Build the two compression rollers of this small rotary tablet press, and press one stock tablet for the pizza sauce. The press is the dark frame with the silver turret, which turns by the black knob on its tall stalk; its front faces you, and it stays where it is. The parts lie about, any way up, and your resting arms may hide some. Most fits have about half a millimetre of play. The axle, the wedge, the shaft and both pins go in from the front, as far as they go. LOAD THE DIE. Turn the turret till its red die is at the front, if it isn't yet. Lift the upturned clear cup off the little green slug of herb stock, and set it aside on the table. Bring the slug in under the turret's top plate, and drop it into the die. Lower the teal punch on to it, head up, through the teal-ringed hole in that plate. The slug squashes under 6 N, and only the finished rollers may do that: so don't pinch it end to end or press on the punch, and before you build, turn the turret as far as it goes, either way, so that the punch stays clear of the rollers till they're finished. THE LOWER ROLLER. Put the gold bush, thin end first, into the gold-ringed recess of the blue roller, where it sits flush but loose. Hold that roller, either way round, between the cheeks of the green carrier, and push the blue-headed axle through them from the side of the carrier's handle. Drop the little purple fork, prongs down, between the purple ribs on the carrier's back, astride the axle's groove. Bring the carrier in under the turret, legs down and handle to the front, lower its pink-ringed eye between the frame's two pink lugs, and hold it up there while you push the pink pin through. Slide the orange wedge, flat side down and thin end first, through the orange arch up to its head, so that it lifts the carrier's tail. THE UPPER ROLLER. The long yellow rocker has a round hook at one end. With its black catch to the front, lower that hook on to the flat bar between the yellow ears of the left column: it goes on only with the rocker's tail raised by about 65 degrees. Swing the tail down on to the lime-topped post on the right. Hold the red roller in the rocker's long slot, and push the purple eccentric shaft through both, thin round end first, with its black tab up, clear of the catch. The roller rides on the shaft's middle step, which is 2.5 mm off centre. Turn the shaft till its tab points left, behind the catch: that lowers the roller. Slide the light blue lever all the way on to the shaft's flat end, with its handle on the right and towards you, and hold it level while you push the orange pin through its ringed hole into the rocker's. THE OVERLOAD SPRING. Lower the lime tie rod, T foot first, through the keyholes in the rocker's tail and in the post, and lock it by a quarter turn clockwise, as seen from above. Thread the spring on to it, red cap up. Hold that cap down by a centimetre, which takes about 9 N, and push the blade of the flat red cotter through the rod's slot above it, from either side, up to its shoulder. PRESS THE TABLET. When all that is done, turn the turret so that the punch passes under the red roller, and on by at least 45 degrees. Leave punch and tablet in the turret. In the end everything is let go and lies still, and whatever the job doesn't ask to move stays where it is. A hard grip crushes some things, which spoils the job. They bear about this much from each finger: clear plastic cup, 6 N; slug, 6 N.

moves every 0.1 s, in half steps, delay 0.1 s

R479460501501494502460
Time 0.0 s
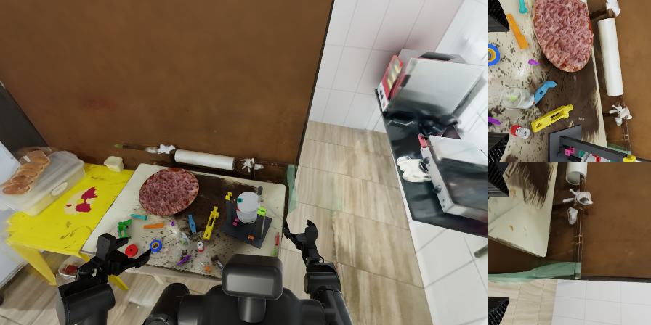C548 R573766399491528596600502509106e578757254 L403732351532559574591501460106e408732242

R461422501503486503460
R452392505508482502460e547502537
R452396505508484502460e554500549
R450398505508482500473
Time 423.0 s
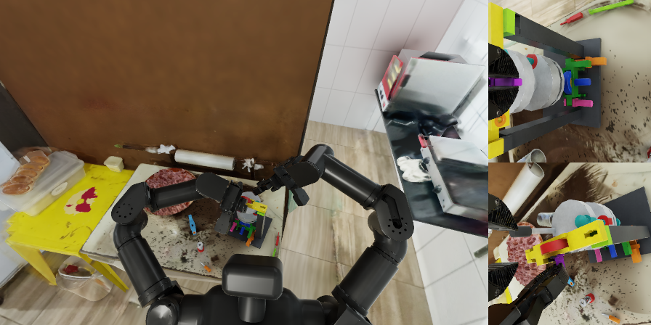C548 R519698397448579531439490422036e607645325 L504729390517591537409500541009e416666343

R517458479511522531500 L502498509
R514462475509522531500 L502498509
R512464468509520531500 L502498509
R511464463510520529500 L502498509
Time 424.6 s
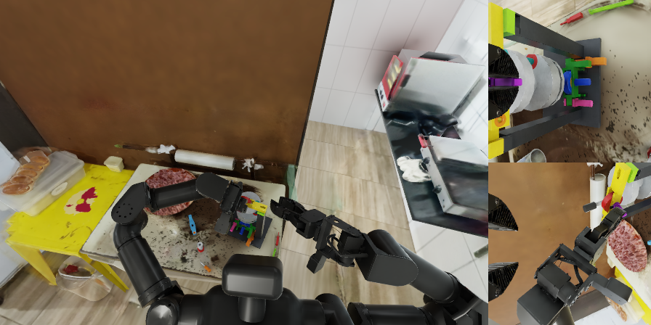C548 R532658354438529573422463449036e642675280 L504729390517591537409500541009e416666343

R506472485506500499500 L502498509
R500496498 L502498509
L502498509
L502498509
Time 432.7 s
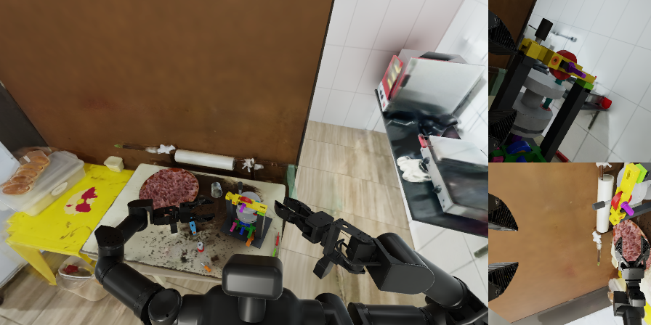C548 R533653350438527574422466448036e641674279 L472741399597510523504586450063e393700324

L482512506489496502500
L485512505489496502500
L480512508487494501500
L475518509483494502500
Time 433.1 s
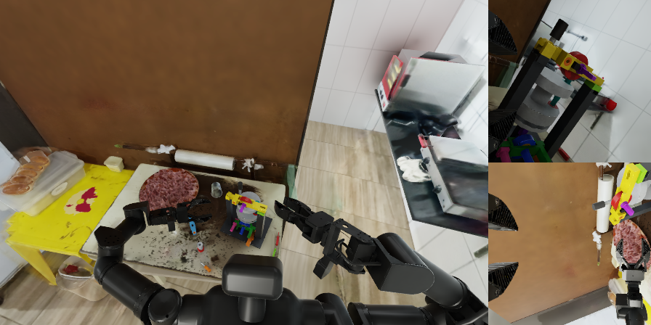C548 R533653350438527574422466448036e641674279 L468743400596512526506581442063e393700323

L475518511483494502500
L482516508489494502500
L482516506489494502500
L480516508485494501500
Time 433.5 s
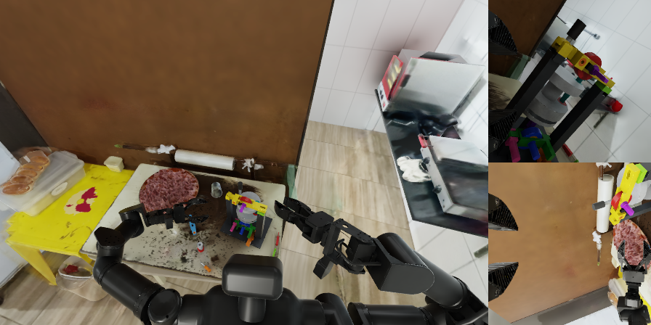C548 R533653350438527574422466448036e641674279 L464746401595516529507575434063e392700323

L478520507485494503500
L477522509485494503500
L482514508487494501500
L482516506487494501500
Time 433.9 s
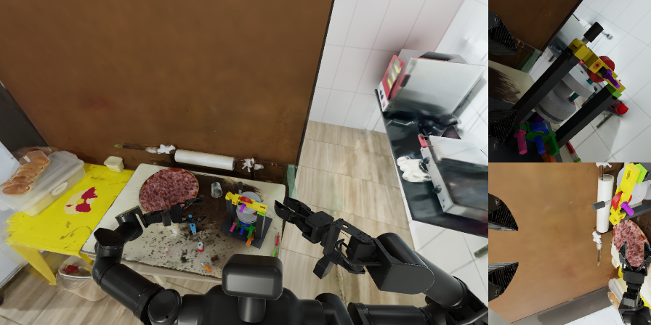C548 R533653350438527574422466448036e641674279 L459750403593520531510568427063e392700322

L480518506487494501500
L478522507485494501500
L478522507485494501500
L480524506487494501500
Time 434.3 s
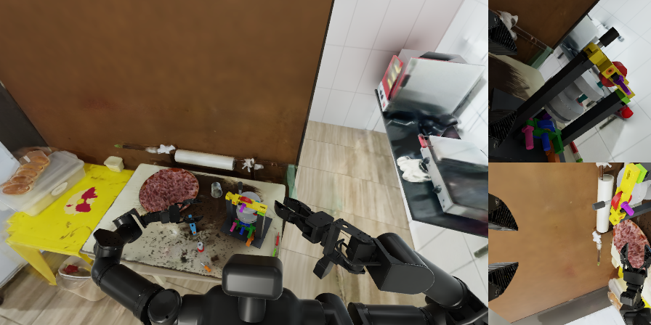C548 R533653350438527574422466448036e641674279 L455753405592523532513561421063e391700321

L482524506487494501500
L480526506485494503500
L480526506485494503500
L480524506485494501500
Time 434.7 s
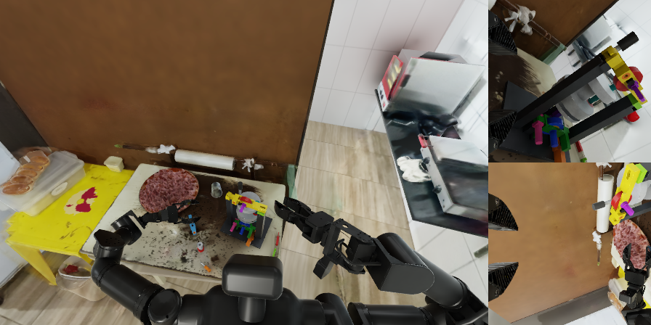C548 R533653350438527574422466448036e641674279 L452757406590527534515553416064e391701321

L480524506485494501500
L487520503489496502500
L487518503491496502500
L484522507489496502500
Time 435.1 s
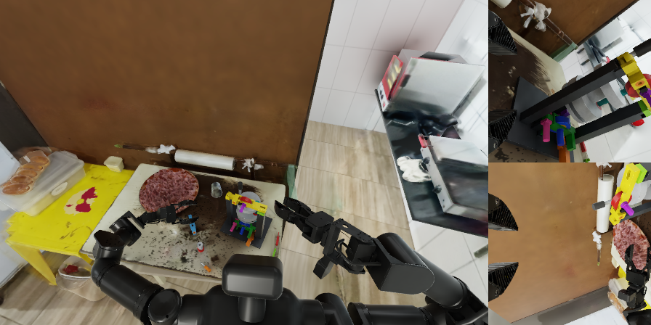C548 R533653350438527574422466448036e641674279 L448761407589530534518546413064e391701320

L480526506485496501500
L482528506485494501500
L482526506487494501500
L487520503489496502500
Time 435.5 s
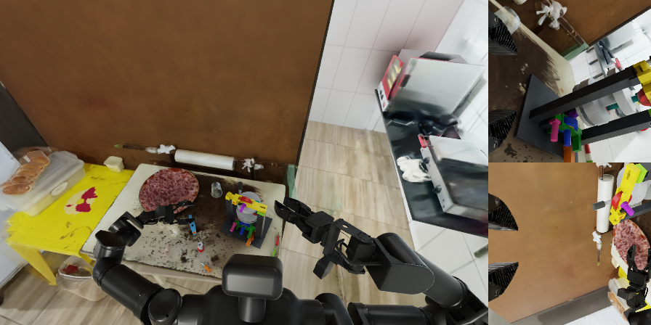C548 R533653350438527574422466448036e641674279 L444765408588534535521538410064e392702321

L487520503489496502500
L485522505487496501500
L482524506487494501500
L482526506487494501500
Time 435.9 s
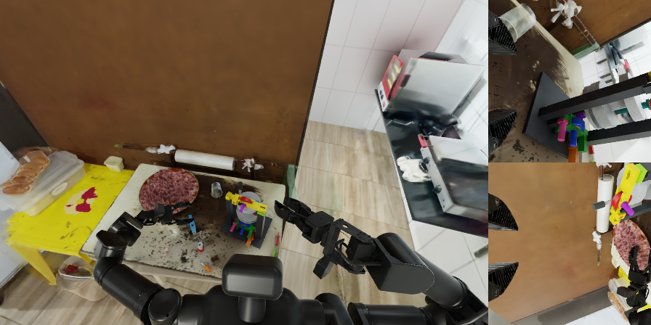C548 R533653350438527574422466448036e641674279 L441769409586537535524531408064e392703321

L480526506485494501500
L487518505490496500500
L488518506490496500500
L487522505487496501500
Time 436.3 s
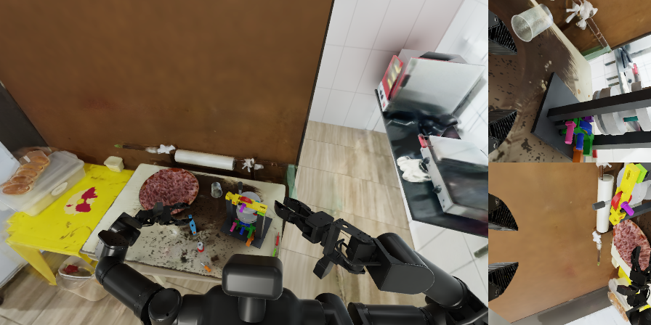C548 R533653350438527574422466448036e641674279 L438773410585540534527523407064e393704322

L484524507487496501500
L484520507489496502500
L487520505489496502500
L487516505491496502500
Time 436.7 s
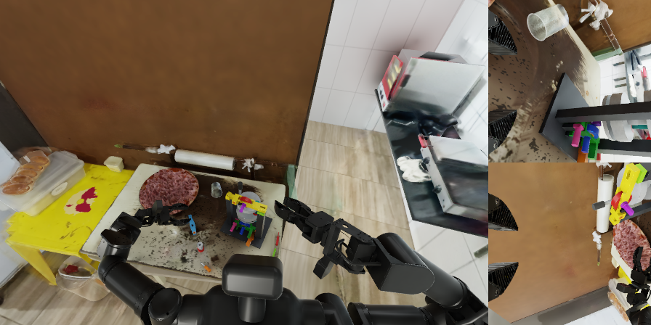C548 R533653350438527574422466448036e641674279 L434776412584543533530515406064e394705323

L491514504494496501500
L491514502494496501500
L491516502492498500500
L493512503492498500500
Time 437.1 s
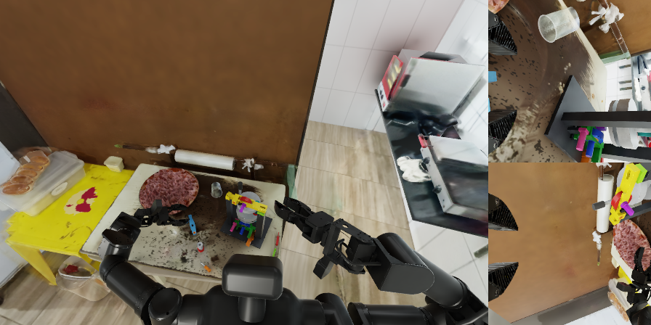C548 R533653350438527574422466448036e641674279 L432779412583546533532511406064e395706324

L493512503494498501500
L493510503496498501500
L495510503496498501500
L496510501496498499500
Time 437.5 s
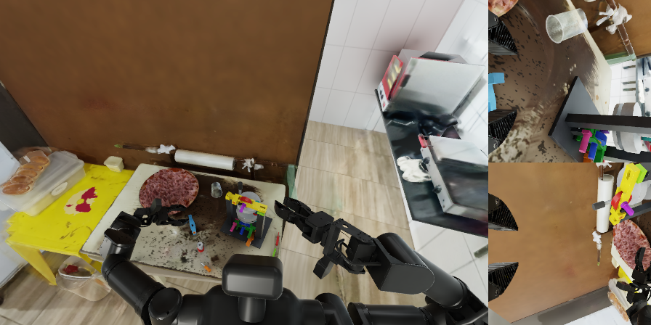C548 R533653350438527574422466448036e641674279 L431781413582547532533507406064e396707325

L496508501496498499500
L496510501496498501500
L497506503
L497504503496500499500
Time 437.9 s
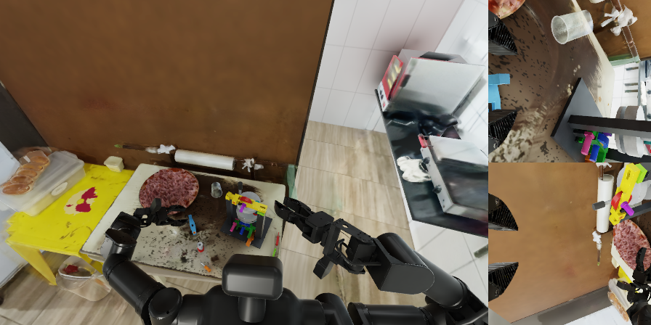C548 R533653350438527574422466448036e641674279 L430782413582548532534505406064e397708325

L498506501
L498508501498498501500
L496508499496498501500
L496506499
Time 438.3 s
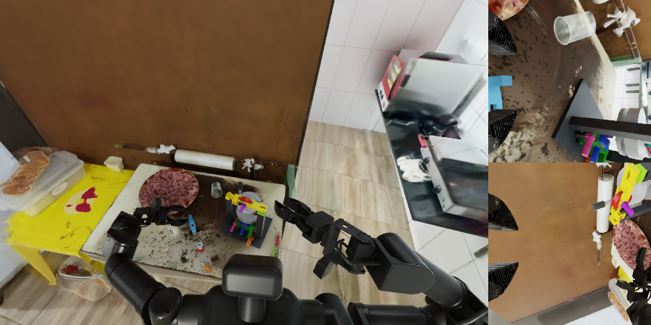C548 R533653350438527574422466448036e641674279 L429783413581549532535503406064e398709326

L495504503
L500506502498498501500
L498506501
L498504501496498499500
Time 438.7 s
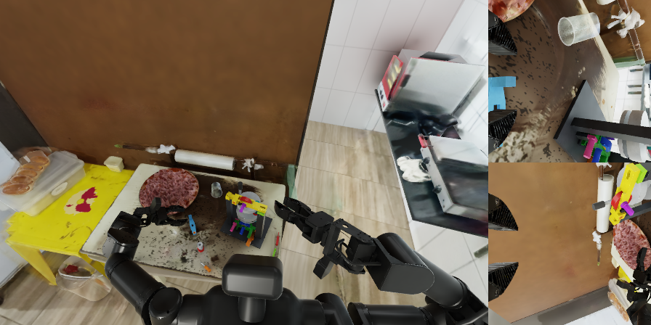C548 R533653350438527574422466448036e641674279 L428784414581550532536502407064e398709326

L496506501
L500506500
hold
hold
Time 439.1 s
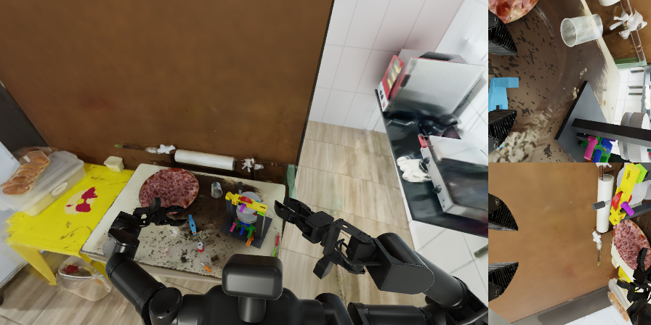C548 R533653350438527574422466448036e641674279 L427784414581550532536500407064e398709327

hold
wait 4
L502504500500500500476
L504506501500500500476
L506506501500500500482
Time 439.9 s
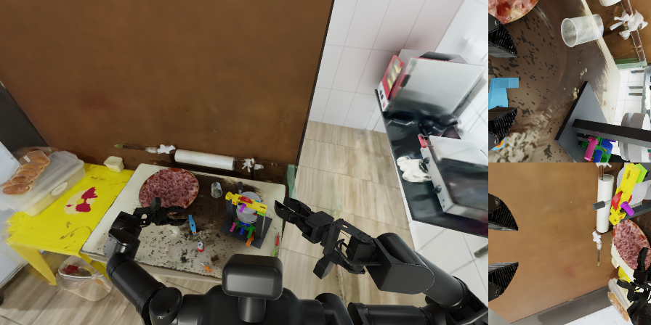C548 R533653350438527574422466448036e641674279 L428785414581550532537500407052e399710327

L506506501500500500494
L504506501
L503506503
L501504502
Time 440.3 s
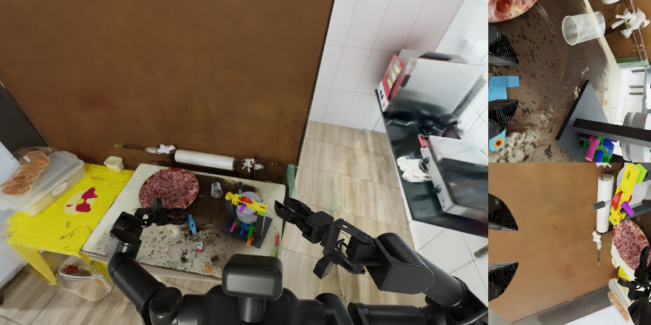C548 R533653350438527574422466448036e641674279 L429787414581550531536500407041e399711327

L504504501
L504504501
L504504501
L503504503
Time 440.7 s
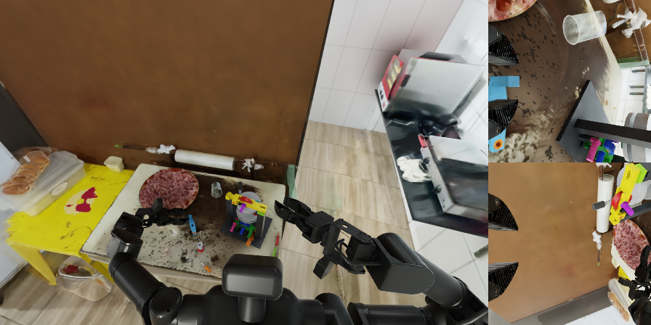C548 R533653350438527574422466448036e641674279 L429787414581550531536500407041e400712328

L501504502
L504504501
L502504500
L504504501
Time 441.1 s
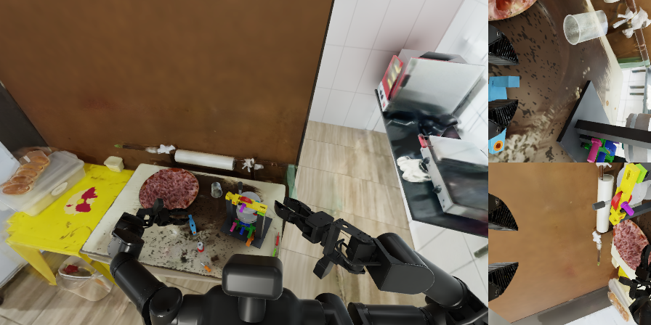C548 R533653350438527574422466448036e641674279 L430788415581550531537500407041e401712328

L504502501
hold
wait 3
L504504501
L505508503
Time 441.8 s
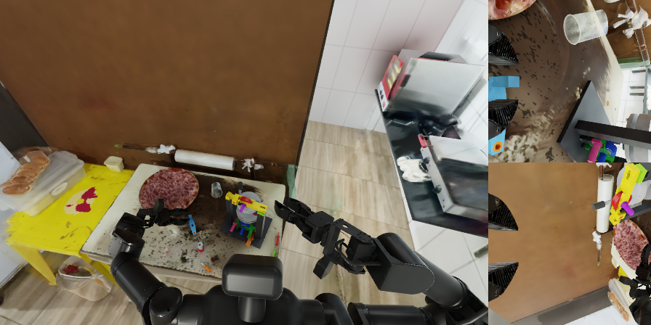C548 R533653350438527574422466448036e641674279 L430789415581550532537500407041e401713328

L505510503
L504508501
L502508500
L501506502
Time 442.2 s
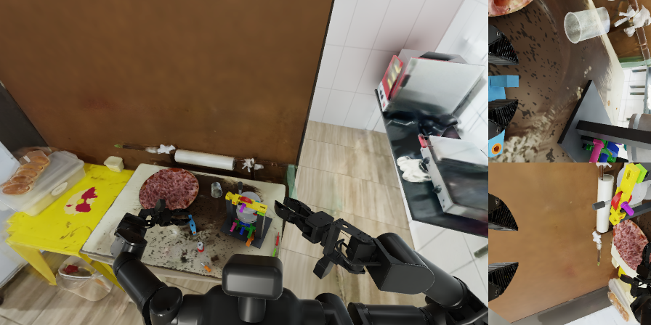C548 R533653350438527574422466448036e641674279 L432791415581550531536500407041e403714329

L501506502
L501504502
L502504500
L502504500
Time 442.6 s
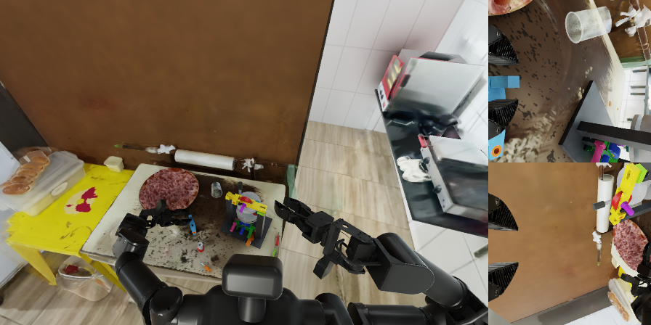C548 R533653350438527574422466448036e641674279 L432792415581550531536500407041e404716329

L502504500
L503504503
L501504502
L501506502
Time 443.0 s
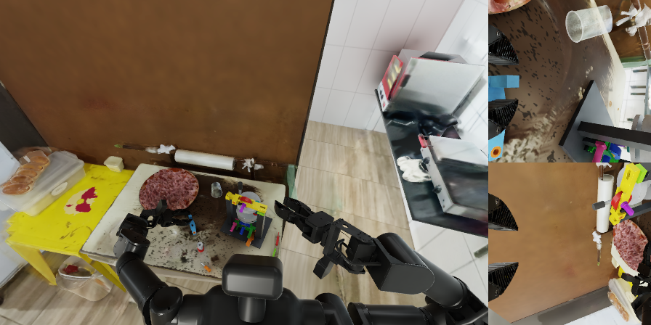C548 R533653350438527574422466448036e641674279 L433792416581550531536500407041e405716330

L502506500
L502506500
L502504500
L502504500
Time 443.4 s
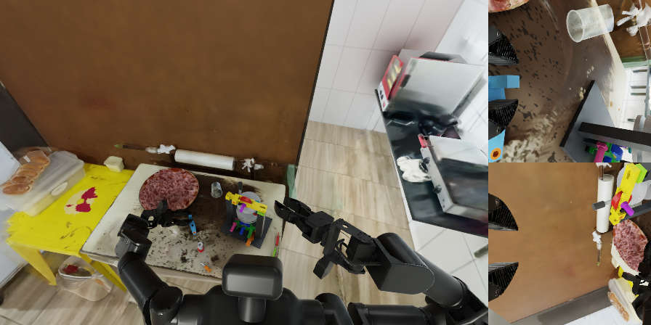C548 R533653350438527574422466448036e641674279 L434793416581550531536500407041e406718330

L500502502502500500460
L500500502502500500460
L500500500500500500470
L498500500500500500487
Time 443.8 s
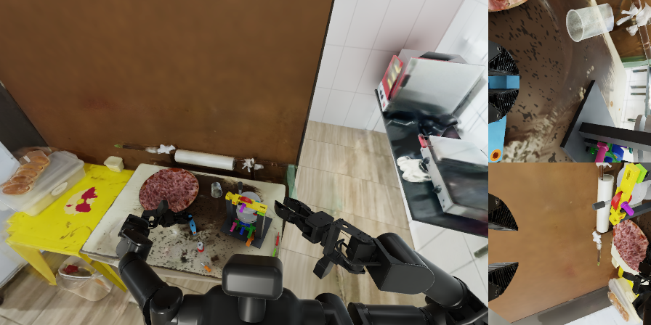C548 R533653350438527574422466448036e641674279 L434794416581550532536501407014e406718330

L498500500500500500486
L498500500500498500486
hold
hold
hold
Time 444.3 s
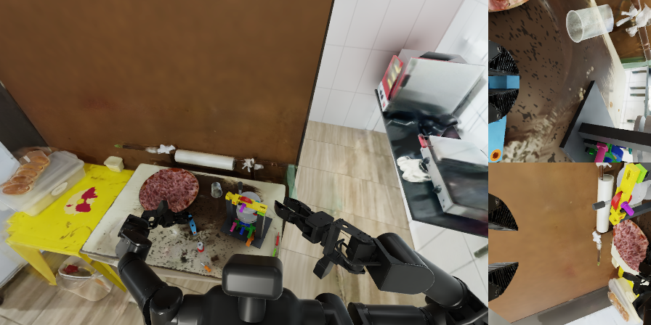C548 R533653350438527574422466448036e641674279 L434794416581549532537501407014e405718330

hold
L500488502
L500476500
L500466502
L501468502
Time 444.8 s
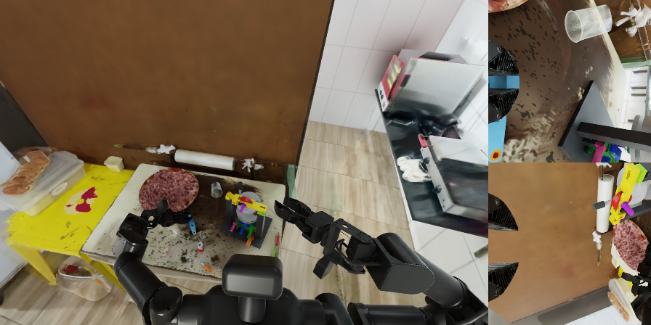C548 R533653350438527574422466448036e641674279 L434791416580550532537500407014e403714329

L503468503
L501468502
L501464504
L501468502
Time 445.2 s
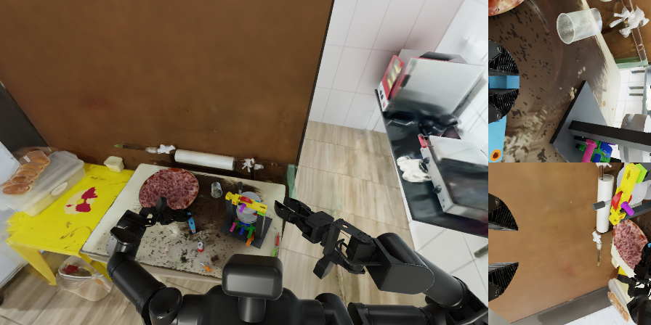C548 R533653350438527574422466448036e641674279 L434786416580550532537500407014e399709327

L501480502
L501492502
hold
hold
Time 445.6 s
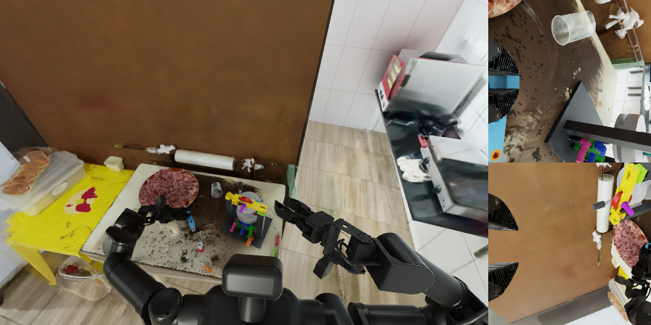C548 R533653350438527574422466448036e641674279 L434783416581550532537501407014e397706327

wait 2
R486526499499498498528
R474554498496496493528
R466572496494494488521
R478544497496496493507
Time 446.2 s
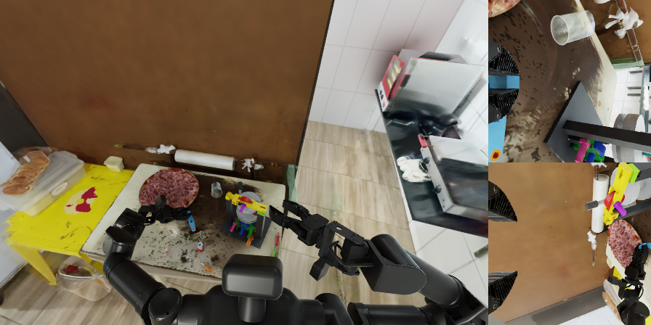C548 R530659349438530572422468447060e641674279 L434783416581550532537501407014e397706327

R478546497496496493500
R473556500496496491500
R466572496494494488500
R478544497496496493500
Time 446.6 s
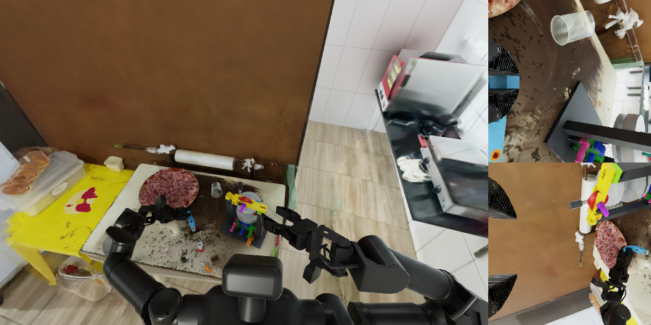C548 R525669349438536570422471445063e641672282 L434783416581550532537501407014e397706327

R479546495496496493500
R472556498496496493500
R464574494492492490500
R479548495496494493500
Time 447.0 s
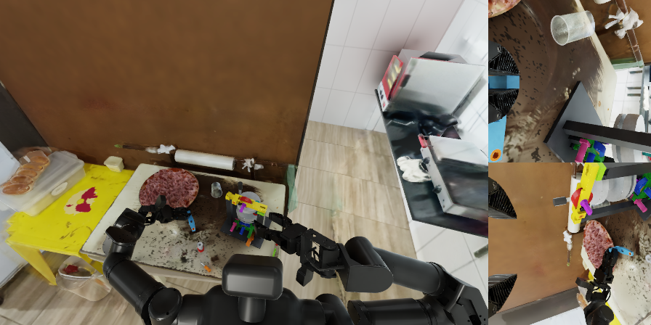C548 R520679349438541567422474443063e640669286 L434783416581550532537501407014e397706327

R481546495496496493500
R472556498496496491500
R466572494493494488500e481484563
R481548495494496492500e487498546
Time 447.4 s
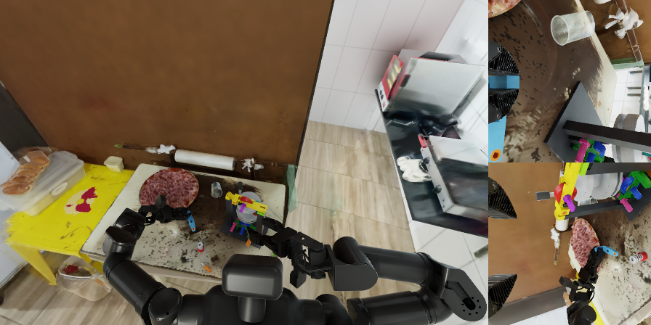C548 R514689349439546564422478442063e638665293 L434783416581550532537501407014e397706327

R477546493493496494500
R472556498496496493500
R465574492493492488500
R479548493494496492500
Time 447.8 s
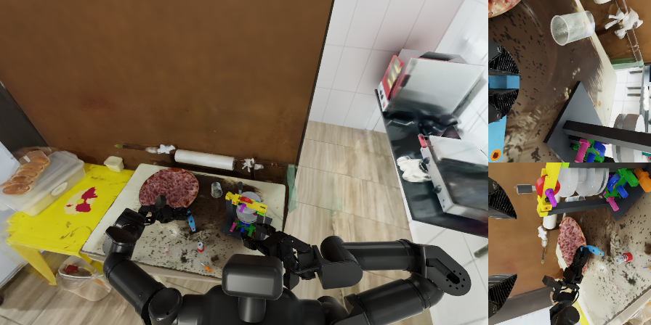C548 R509699348439551561423480440063e633663303 L434783416581550532537501407014e397706327

R481546494496496493500
R474556498496496491500
R467574492492494490500e455514580
R479548493493496494500e473520553
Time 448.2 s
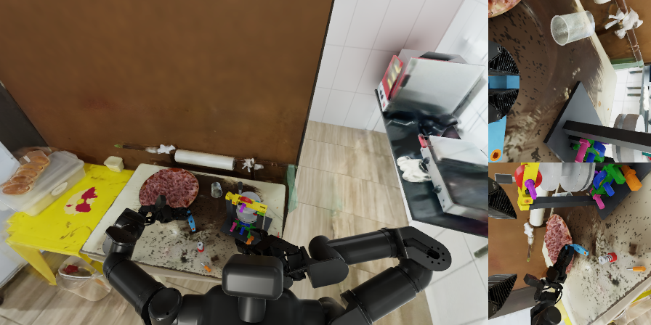C548 R504710348441556558423484438063e627661314 L434783416581550532537501407014e397706327

R479548491491496494500
R472554498496496491500
R468570495494494488500
R481548495494496492500e468526542
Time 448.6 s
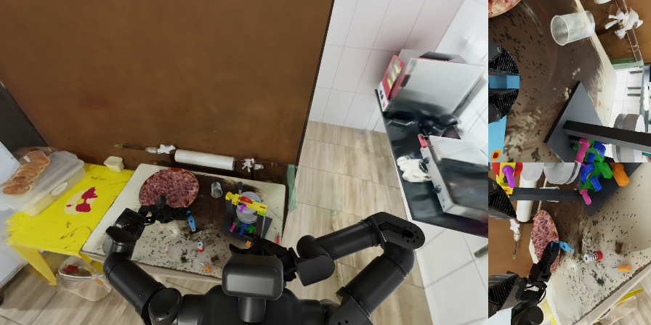C548 R499720347442561555425486436063e619664326 L434783416581550532537501407014e397706327

R482546496494498492500e468532540
R472554498496496493500
R466568494494494490500
R481546495496496493500
